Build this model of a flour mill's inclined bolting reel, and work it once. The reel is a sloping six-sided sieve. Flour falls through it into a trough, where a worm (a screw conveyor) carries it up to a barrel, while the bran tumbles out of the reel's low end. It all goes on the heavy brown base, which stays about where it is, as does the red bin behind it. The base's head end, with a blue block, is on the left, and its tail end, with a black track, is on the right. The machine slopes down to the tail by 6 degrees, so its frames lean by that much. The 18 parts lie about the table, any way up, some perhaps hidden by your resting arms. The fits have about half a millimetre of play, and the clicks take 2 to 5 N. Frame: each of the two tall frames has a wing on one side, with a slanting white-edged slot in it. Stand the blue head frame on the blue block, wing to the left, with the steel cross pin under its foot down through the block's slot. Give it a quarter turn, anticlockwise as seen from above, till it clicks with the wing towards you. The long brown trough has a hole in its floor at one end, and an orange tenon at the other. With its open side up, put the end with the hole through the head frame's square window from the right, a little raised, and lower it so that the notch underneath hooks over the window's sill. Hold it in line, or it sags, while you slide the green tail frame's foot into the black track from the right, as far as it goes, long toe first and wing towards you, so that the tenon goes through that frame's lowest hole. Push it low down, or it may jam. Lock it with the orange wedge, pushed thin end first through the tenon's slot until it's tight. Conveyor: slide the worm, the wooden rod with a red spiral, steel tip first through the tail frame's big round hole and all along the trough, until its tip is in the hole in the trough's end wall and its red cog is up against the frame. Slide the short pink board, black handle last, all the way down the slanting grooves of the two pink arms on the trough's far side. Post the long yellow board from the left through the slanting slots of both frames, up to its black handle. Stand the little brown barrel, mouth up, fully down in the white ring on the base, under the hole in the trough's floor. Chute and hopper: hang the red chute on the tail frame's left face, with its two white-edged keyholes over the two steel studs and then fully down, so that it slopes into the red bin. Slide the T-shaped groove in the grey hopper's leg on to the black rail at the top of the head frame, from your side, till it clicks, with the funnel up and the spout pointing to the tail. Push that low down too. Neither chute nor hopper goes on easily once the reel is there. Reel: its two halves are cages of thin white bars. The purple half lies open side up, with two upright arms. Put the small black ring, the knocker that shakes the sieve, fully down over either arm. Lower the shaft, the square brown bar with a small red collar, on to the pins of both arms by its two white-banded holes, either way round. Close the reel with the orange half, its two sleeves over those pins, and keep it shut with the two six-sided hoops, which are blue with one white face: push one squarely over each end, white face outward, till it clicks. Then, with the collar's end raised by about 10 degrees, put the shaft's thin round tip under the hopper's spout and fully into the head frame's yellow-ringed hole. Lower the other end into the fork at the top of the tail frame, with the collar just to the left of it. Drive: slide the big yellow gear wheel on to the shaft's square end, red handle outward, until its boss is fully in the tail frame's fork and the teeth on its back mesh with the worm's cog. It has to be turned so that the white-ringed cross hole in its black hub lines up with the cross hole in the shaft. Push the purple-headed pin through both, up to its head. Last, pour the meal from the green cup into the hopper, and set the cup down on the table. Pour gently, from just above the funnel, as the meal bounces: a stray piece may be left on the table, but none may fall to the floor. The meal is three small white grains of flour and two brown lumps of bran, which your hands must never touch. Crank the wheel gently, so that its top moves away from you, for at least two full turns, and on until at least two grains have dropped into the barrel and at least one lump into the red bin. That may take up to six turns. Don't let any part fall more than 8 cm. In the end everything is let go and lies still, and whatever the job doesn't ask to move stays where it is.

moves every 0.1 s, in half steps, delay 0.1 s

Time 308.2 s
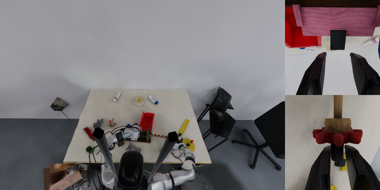C549 R571754346481559578515423562016e566698279 L486727363497571571401488508033e445694314

R482494505500496500490
R480496505
R480496505
R478496505
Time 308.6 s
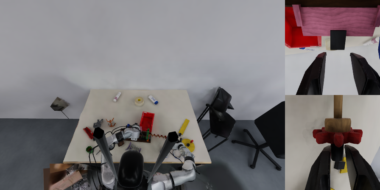C549 R569753346480559578515423562016e567697278 L486727363497571571401488508033e445694314

R478496505
R478494507
R478494507
R476494507
